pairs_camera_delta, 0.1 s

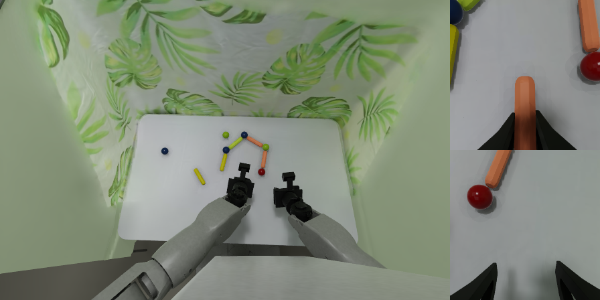R 237 162 926, -5 -25 97, 100 -9 3, 54. L 74 130 968, 15 -25 96, 98 19 -10, 18. Base. Head 0 66. Camera 984, -1 -39 -92

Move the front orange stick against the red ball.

R: position x=+0 y=+0 z=+0 grip=+1 | L: position x=+2 y=+6 z=-15 rotation rx=-1.1 ry=+2.4 rz=+4.7 grip=-12 | base forward=+0 left=+0 turn_left=+0.0 | head pan=-0.1 tilt=+0.1
